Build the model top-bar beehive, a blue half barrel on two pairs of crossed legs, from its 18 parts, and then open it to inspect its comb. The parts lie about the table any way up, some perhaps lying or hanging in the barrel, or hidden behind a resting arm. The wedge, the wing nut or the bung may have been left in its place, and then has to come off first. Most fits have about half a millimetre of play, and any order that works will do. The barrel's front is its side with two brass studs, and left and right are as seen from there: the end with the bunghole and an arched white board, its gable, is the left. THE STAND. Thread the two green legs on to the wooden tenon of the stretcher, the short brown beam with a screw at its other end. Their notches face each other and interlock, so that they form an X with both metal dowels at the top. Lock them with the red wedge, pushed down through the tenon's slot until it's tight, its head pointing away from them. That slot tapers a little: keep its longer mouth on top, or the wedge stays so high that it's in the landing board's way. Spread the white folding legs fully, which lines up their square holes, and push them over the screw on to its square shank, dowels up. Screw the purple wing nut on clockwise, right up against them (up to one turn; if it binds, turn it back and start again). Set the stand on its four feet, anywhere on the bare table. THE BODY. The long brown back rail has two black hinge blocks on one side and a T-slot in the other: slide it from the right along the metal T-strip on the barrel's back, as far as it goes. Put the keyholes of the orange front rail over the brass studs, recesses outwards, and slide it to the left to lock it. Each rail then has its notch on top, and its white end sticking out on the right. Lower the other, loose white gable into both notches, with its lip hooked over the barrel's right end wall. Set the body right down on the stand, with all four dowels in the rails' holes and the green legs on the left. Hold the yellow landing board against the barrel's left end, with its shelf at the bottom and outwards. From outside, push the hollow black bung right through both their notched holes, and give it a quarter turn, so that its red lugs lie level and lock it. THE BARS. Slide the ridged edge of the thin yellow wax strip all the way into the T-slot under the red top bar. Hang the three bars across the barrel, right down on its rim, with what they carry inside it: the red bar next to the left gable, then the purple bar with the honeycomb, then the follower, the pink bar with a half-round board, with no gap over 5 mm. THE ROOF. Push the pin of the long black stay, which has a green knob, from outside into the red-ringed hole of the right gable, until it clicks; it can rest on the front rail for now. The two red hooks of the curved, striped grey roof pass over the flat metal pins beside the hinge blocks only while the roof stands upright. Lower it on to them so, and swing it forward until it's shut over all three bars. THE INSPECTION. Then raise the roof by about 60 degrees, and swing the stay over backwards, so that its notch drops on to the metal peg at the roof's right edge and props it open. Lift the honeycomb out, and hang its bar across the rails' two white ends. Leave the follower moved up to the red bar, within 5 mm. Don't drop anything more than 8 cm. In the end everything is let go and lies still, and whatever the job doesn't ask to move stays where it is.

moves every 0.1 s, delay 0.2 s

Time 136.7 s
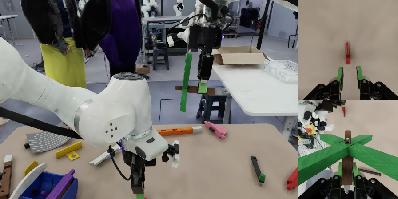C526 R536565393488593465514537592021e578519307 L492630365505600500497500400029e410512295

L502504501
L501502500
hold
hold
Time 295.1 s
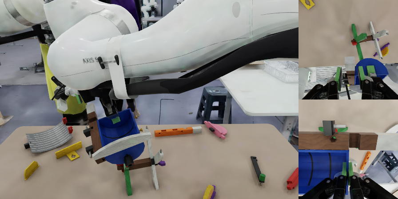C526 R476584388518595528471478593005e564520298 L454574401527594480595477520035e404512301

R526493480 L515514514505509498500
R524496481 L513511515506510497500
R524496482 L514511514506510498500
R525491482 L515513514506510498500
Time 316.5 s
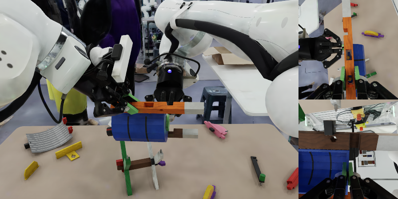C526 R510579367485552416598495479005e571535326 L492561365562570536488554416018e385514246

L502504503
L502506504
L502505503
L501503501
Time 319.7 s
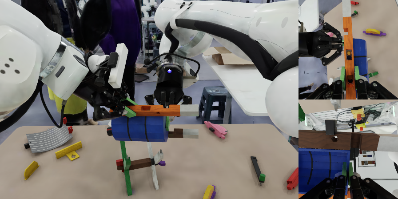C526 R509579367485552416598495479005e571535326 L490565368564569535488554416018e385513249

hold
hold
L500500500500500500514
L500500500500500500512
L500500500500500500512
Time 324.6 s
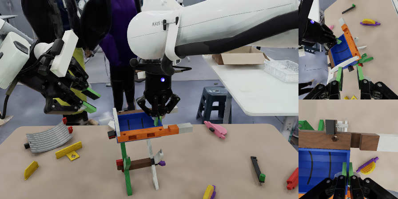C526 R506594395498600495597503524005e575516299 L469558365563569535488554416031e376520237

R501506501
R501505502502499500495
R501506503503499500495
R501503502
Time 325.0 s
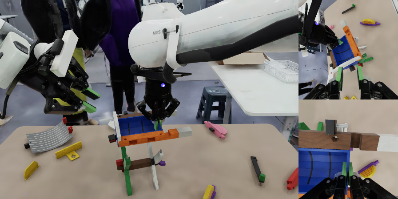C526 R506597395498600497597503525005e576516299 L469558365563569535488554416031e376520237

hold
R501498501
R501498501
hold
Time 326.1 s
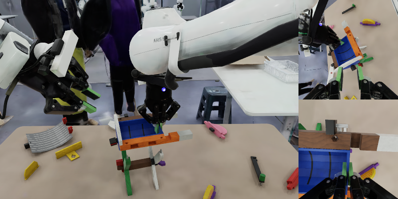C526 R506600396498600499597502526005e576515298 L469558365563569535488554416031e376520237

R500509501500499500495
R500507501
R499506501
R500506501
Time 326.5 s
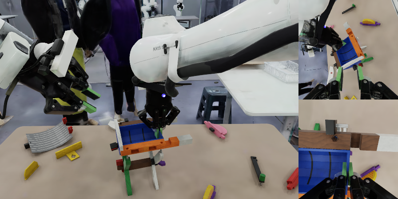C526 R506604396498600499596502527005e575516299 L469558365563569535488554416031e376520237

R500507501
R499507501
R499504501
R499502501
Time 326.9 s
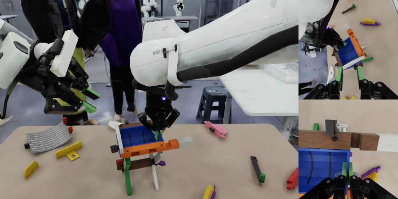C526 R506606396498600499596502527005e575516299 L469558365563569535488554416031e376520237

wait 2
R500502501
R500503501
R500505500
R500505500
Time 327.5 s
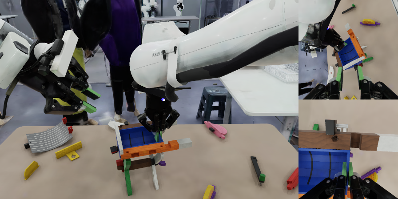C526 R506607396498600499596502527005e575516299 L469558365563569535488554416031e376520237

R500503500
hold
hold
hold
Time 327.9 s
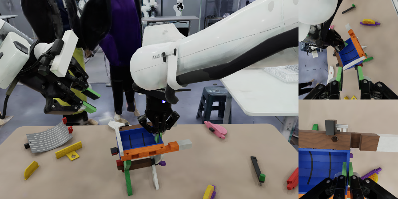C526 R506608396498600499596502527005e575516299 L469558365563569535488554416031e376520237

R500501500500500500514
R500501500500500500512
R500501500500500500511
hold
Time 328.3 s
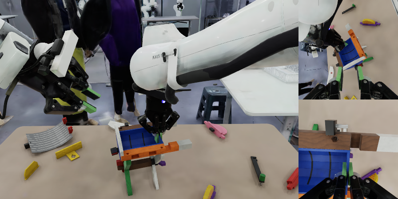C526 R506608396498600500596502527014e575516299 L469558365563569535488554416031e376520237

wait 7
R500500500
R500499500
R501491500
R501484500
R501479499
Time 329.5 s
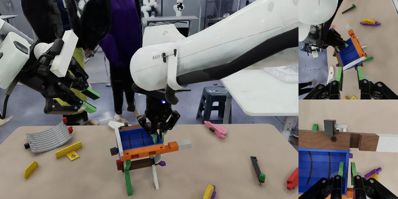C526 R506607396498600500596502527017e575516299 L469558365563569535488554416031e376520237

R501480499
R501481499
R502481499
R502488499
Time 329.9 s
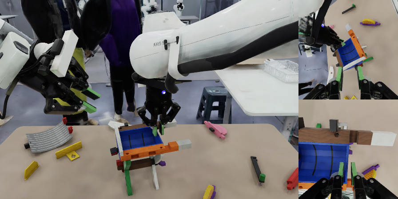C526 R506600396498600500596502527017e576515298 L469558365563569535488554416031e376520237

R501496500
hold
hold
hold
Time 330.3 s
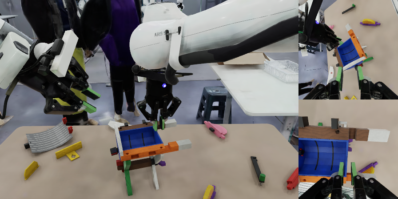C526 R506596395498600499596502527017e576515298 L469558365563569535488554416031e376520237

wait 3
L494512507
L487524513
L484529517
L491520522500501499507
L496513529500501499507
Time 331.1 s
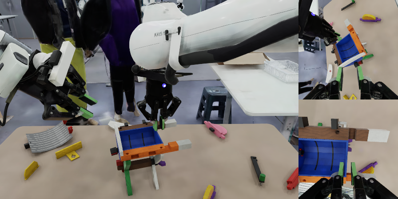C526 R507596396498600499596502527017e576515298 L464566369563569536488554416030e376518240

L497513535500500500505
L499508522
L500506520
L498508525
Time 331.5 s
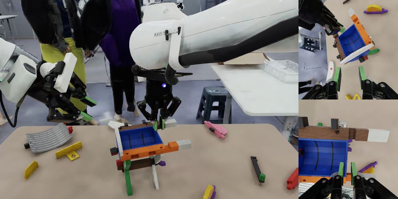C526 R507596396498600499596502527017e576515298 L462572379563569536488554416038e378514249

L498514537
L501509524
L502505521500501503505
L499508525500500505505
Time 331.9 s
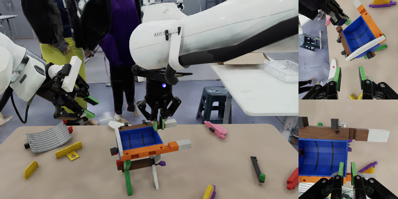C526 R507596396498600499596502527017e576515298 L462576391563569536488554416038e382510261

L498515537499500506505
L501510525499500504500
L500507521500500504500
L499509524500500505500
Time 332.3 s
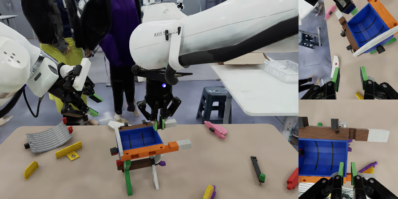C526 R507596396498600499596502527017e576515298 L461580401558573536485553416043e387508270

L499516536500499507500
L502511525500500505500
L502509520500500504505
L499511523500500505505
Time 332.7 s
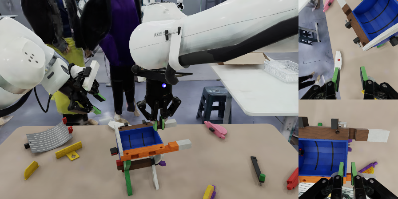C526 R507596396498600499596502527017e576515298 L461585413552577536481552417043e393508282

L500519535500499507500
L502513525500499505500
L502511520500500504500
L501513522500500506500
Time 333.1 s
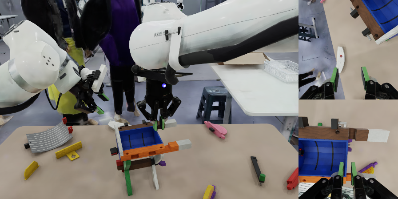C526 R507596396498600499596502527017e576515298 L461591423546581537478551417048e399509291

L502521532499500507500
L503514523499499505500
L502512519500499504500
L500516521500500506500
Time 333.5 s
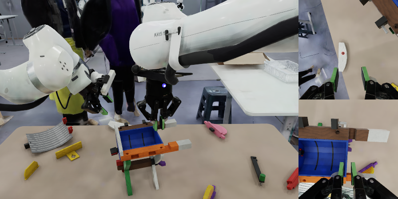C526 R507596396498600499596502527017e576515298 L462597432540584537475549417048e404512301

L503525531500500507500
L503517523500499504500
L503514517500499504500
L502518517500500506500
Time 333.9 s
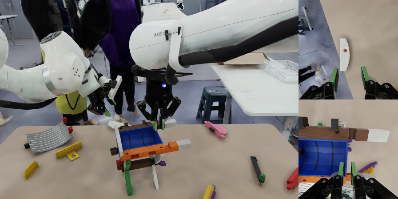C526 R507596396498600499596502527017e576515298 L463605441534586537472547416048e409517310

L504528526500500507500
L504519520500499504500
L503516516500499504500
L503519514500500506500
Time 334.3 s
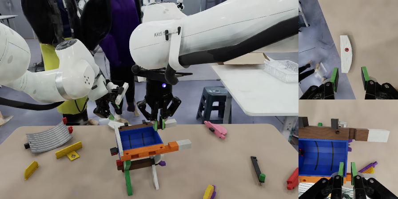C526 R507596396498600499596502527017e576515298 L464613449528588537469545416048e413522318

L505528519500500507500
L504522517501499505500
L502513512500499504500
L501511508500500503500
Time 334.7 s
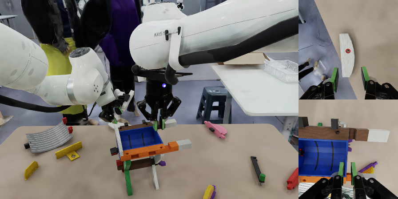C526 R507596396498600499596502527017e576515298 L466622455522590538466543417048e418528324

L503513508
L502512507500500502500
L502508505
L501506505500500502500
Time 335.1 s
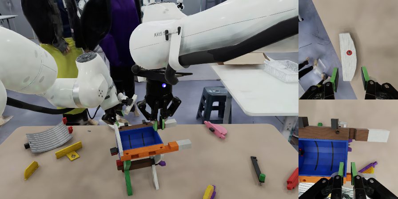C526 R507596396498600499596502527017e576515298 L466627457520591537465542417048e420532328

L501507504
L501507505500499502500
L501507505
L501505504
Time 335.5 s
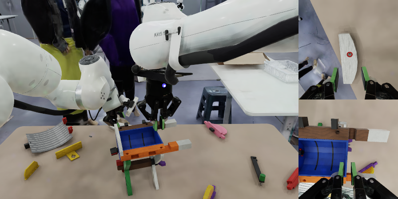C526 R507596396498600499596502527017e576515298 L467629458518591537464542416048e421534329

L500503502
hold
hold
hold
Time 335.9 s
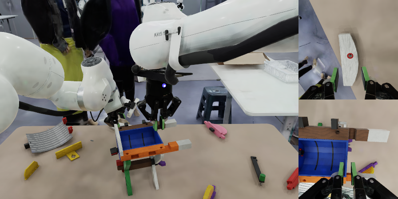C526 R507596396498600499596502527017e576515298 L467630460517591538464541416048e422535330

hold
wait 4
L500507503499500501500
L499513505
L499511505499500501500
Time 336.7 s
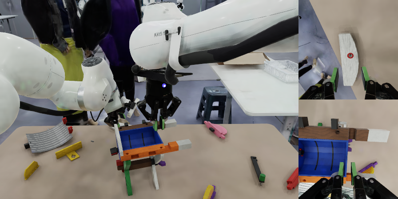C526 R507596396498600499596502527017e576515298 L467631460517591537464541416048e422536331

L500507504
L501505503
L501508503
L501506503
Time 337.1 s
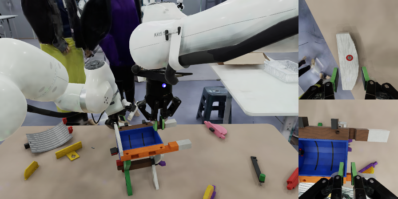C526 R507596396498600499596502527017e576515298 L467635461515592536464539416048e423539333

L502503503
L502504502
L502507503
L502506503
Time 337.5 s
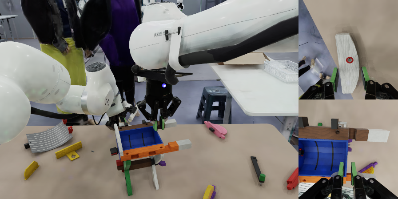C526 R507596396498600499596502527017e576515298 L467638462515592536463539416048e424540334

L501502502
hold
L500500500500500499460
L501500500500500499460
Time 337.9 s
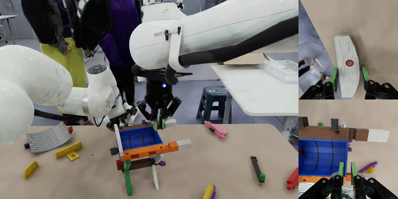C526 R507596396498600499596502527017e576515298 L467639463515592536463539416048e424542335

L500500500500500500460
L500500500500501500460
L500500500500501500460
L500500500500500500460
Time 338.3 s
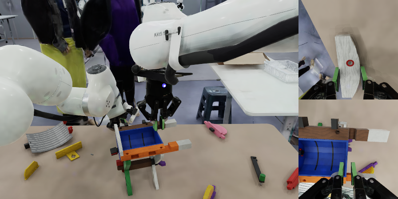C526 R507596396498600499596502527017e576515298 L467639463516592536463539416042e424542335

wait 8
L500486499499500499490
L501473498498499498490
R496493504502504506500 L501463492494496495490
R492486508503507511500 L501465487490494493490
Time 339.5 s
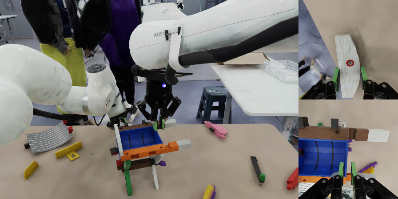C526 R507596396498600499596502527017e577515298 L468634463516592535465539415042e423540334

R495486506503506511500 L501477490492495494490
R495485506502507511500 L501474489492495493490
R489483509504509514500 L503469484490493491490
R490478511505510516506 L502460478487492490490
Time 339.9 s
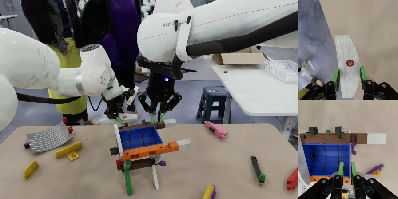C526 R503590399484599505597515517017e580513295 L468622459522594526476531408042e419535331

R492478509504510516506 L501460478487492490490
R490478509504510516507 L504467477488492490490
R489479512504510516500 L504468477489492490490
R489482511504509515500 L503468475489493491490
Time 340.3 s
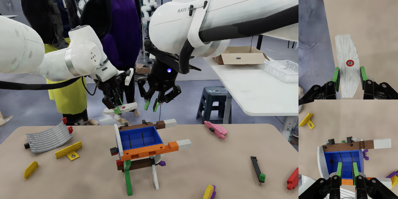C526 R499580405463592515593537504023e584511291 L469606450533593512492516402042e414530328

R489484510504508515500 L503470475489493491490
R492489507503506510500 L502482483493495494490
R491490507503506510500 L502483482493495494490
R487488511503508512500 L504479476491493492490
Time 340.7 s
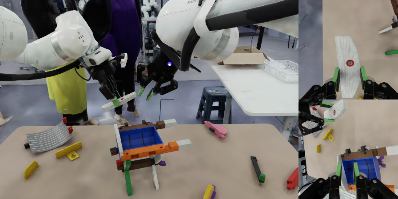C526 R494573410448582526584554496026e585511289 L469594441543590503503502400042e410525324

R490491509503506510500 L502479480493496493490
R490496508503505509500 L501482481493496494490
R488495510503506510500 L504487481492495493490
R488497511504506510500 L503485480493495493490
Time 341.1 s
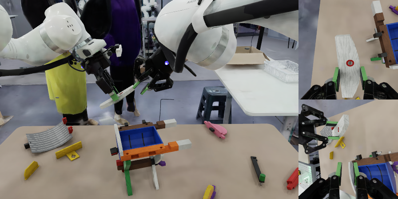C526 R490569413440573533574566490026e585511289 L470587433550586497511490401042e407521319

R493499506502503506500 L500489487497497496490
R495499505501502504500 L502493489497498497490
R494501505501502503500 L503495490496498497490
R492503506501502503500 L501493489496498496490
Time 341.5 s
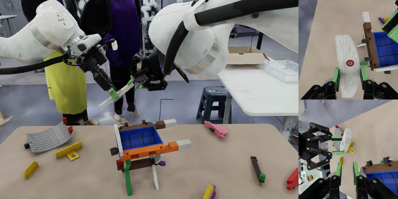C526 R486568417435565539567574488026e583511290 L471583427556583494516482403042e405519316

R493504505 L500492490497498497490
R496501504501501502500 L501495492498498497490
R497500504 L502496493498498498490
R496501503501501502500 L501496493498498497490
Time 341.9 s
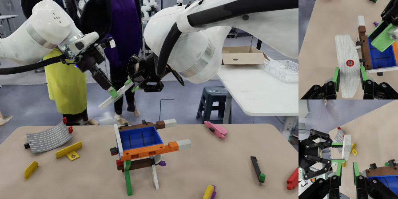C526 R483569419434563541564576487026e581512292 L471580423559580491518476405042e405518314

R496502504 L501495493498499497490
R497501504501501502500 L501496494
R499500502 L501497497
L501499499
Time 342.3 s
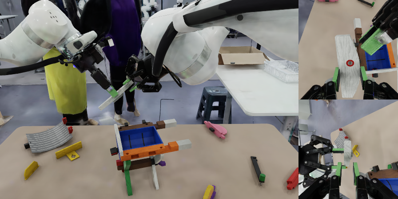C526 R482570420433561542563577487026e581512293 L471579421562578490519473406042e404517312

hold
hold
hold
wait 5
R495504503
